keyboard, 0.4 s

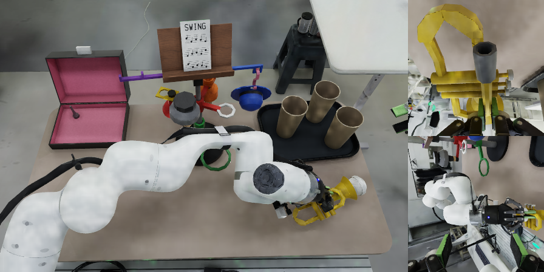R 449 602 422, -86 50 -10, 49 87 8, 87. L 362 865 352, 66 72 20, -32 3 95, 12. Camera 982, -1 84 54, 100 1 0

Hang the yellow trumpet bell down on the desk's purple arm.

R> a11 r1 s1 k1 e1 l1 x7 L> a46 r34 s4 i3 q9 l3 x11
